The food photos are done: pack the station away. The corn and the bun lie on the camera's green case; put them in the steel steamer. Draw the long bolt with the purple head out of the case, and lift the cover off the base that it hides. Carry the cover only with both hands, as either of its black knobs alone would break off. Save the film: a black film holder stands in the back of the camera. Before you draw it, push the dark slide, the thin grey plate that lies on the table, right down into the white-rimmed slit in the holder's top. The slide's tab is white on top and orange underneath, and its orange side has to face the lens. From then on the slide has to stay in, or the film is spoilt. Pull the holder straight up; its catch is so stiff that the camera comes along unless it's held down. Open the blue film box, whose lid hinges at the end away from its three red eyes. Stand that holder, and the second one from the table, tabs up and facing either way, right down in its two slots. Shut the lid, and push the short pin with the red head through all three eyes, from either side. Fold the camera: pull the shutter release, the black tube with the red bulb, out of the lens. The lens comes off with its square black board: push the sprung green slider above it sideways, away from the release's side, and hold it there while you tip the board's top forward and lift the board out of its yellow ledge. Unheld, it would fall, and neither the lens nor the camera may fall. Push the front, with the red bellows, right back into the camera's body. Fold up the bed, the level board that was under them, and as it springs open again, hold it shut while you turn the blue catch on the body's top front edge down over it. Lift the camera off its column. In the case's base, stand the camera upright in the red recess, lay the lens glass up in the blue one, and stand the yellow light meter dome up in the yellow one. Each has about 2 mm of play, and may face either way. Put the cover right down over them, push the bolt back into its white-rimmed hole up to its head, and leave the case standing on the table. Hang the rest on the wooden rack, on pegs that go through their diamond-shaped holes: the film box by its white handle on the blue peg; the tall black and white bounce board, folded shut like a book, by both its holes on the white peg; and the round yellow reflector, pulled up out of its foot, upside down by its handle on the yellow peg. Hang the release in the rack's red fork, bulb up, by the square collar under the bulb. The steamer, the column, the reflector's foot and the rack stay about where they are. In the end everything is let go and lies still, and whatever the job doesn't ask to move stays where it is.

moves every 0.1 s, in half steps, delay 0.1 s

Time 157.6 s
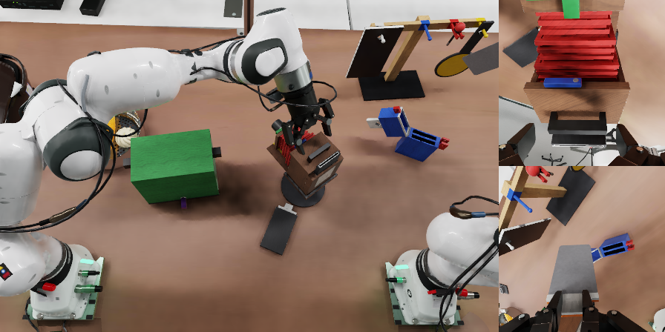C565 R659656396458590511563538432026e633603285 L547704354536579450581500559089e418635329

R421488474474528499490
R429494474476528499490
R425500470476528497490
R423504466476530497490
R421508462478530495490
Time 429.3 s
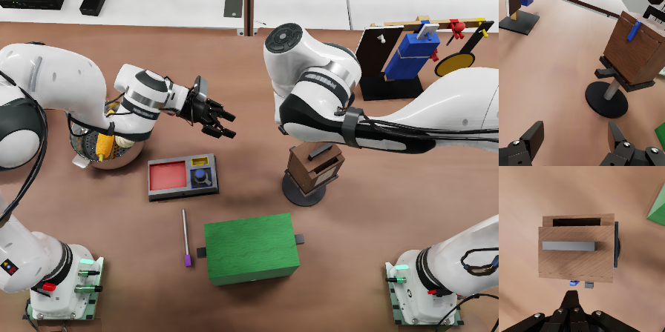C565 R538701365527596504420524445000e614605291 L490732387584552487505468405074e392613322

L413512528489482528500
R502496498 L419512526491484526500
R502496498 L417510528491482524500
R504496498 L415512532491480524500
R504498500 L419512530493480524500
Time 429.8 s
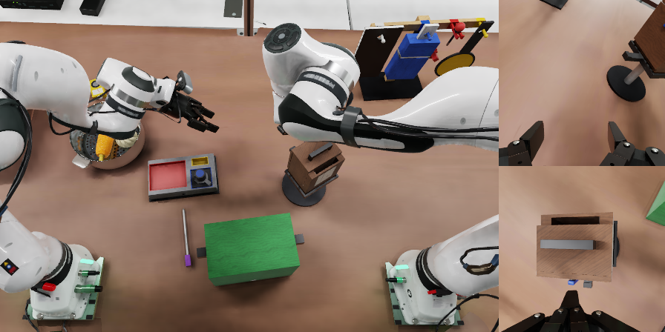C565 R537701365526596504420524444000e613605292 L475735393577564495525463411074e388611319

R504498500 L417512530493480524500
R504498500 L415512532493478524500
R504498500 L421510530493480522500
R504498500 L419510532493478522500
R504498500 L417510534495476522500
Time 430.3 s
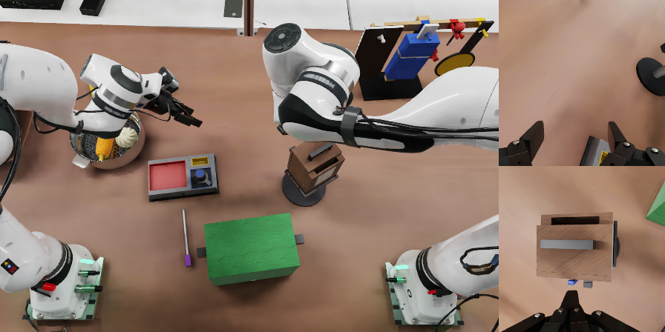C565 R537701365526596504420524444000e613605292 L459738400567574504546462420074e384609317

R504498500 L421508532495478522500
R504498500 L419508534497476522500
R504498500 L417508536497476522500
R504498498 L423506534497476520500
R504498498 L421506536497476518500
